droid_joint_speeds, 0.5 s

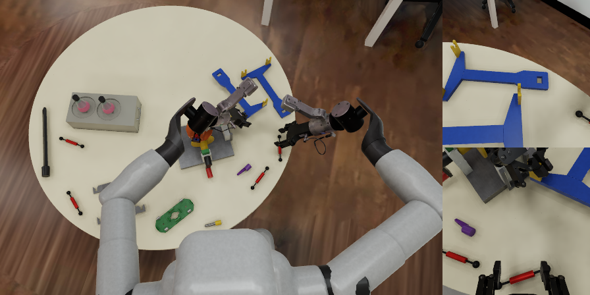R joints 75 62 -96 -79 56 22 52, 460 -239 86, 14 63 -77, 88 -44 -20, 51. L joints -63 8 72 -60 -48 46 -16, 554 -121 85, 32 -57 -76, -87 -50 1, 5. Camera 63 -4 1176, 33 -2 -94, -11 -99 -2

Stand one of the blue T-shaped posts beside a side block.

[0.00, 0.00, 0.00, 0.00, 0.00, 0.00, 0.00, 0.28, 0.57, 0.31, -0.63, -0.75, -0.57, -0.20, 0.54, 1.00]
